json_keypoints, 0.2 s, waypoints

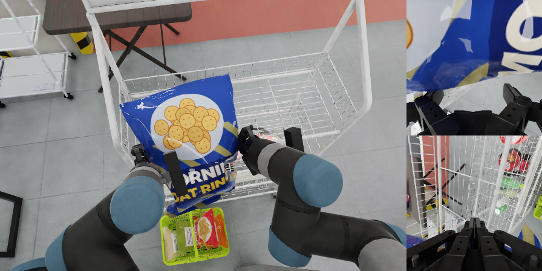R 401 -135 1024, 59 23 -77, -76 -14 -63, 1. L 368 107 1016, 48 9 -88, -86 -16 -48, 85. Camera 152 1 1651, 42 -7 -91, -15 -99 1
{"right": {"points": [330.3, -162.5, 1116.2, 409.6, -133.2, 1030.3, 393.4, -136.2, 1017.0]}, "left": {"points": [310.9, 96.7, 1120.8, 323.0, 98.6, 990.5, 413.1, 115.6, 1041.1]}}

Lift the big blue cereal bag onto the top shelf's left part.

{"right": {"points": [341.5, -161.8, 1114.7, 422.9, -130.1, 1031.7, 407.9, -133.1, 1018.4]}, "left": {"points": [319.2, 93.1, 1122.5, 336.9, 94.0, 992.8, 424.6, 112.0, 1047.1]}}
